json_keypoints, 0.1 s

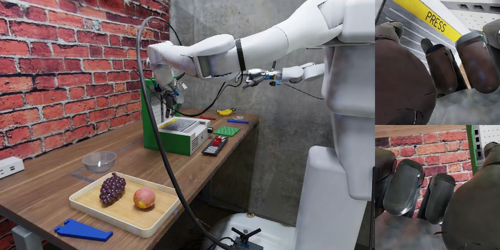R 367 -296 277, 61 56 -57, -78 53 -32, 55, tips -25 -124 250, -24 -192 251, -3 -137 150, 18 -140 143, 34 -152 127. L 598 101 162, 51 -3 -86, 7 -99 8, 29, tips -45 147 237, -45 184 237, -19 146 142, 0 150 132, 19 159 122. Camera 42 970 418, 45 -85 -28, -88 -47 0
{"right": {"points": [293.5, -362.8, 344.4, 396.1, -316.2, 288.6, 337.2, -276.1, 264.5], "thumb": [-24.8, -124.2, 249.9], "index": [-23.8, -192.2, 251.4], "middle": [-3.4, -137.3, 150.1], "ring": [18.3, -139.8, 142.7], "little": [34.0, -151.7, 126.8]}, "left": {"points": [537.7, 104.4, 265.2, 600.1, 76.6, 163.6, 596.6, 124.9, 159.8], "thumb": [-45.0, 147.0, 237.1], "index": [-44.9, 183.9, 237.1], "middle": [-19.1, 145.7, 141.9], "ring": [-0.1, 150.4, 131.5], "little": [18.9, 159.0, 122.3]}}

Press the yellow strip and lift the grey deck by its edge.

{"right": {"points": [300.7, -335.4, 333.9, 403.8, -286.4, 281.5, 345.8, -250.1, 253.5]}, "left": {"points": [552.0, 89.1, 255.2, 618.2, 61.1, 156.2, 615.3, 108.6, 152.3]}}
